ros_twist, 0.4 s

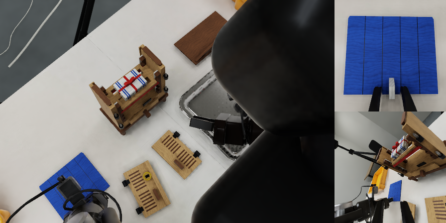R 214 -43 203, 83 51 -23, 11 -54 -83, 20. L 298 281 29, 61 -5 -79, -5 -100 3, 24. Camera 106 162 884, 24 -24 -94, -71 -71 0

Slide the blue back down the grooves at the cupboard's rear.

right_twist: {linear: {x: 0.000, y: 0.000, z: 0.000}, angular: {x: 0.00, y: 0.00, z: 0.00}}
right_gripper: {position: 0.020}
left_twist: {linear: {x: 0.010, y: -0.001, z: -0.015}, angular: {x: 0.01, y: 0.00, z: -0.01}}
left_gripper: {position: 0.000}
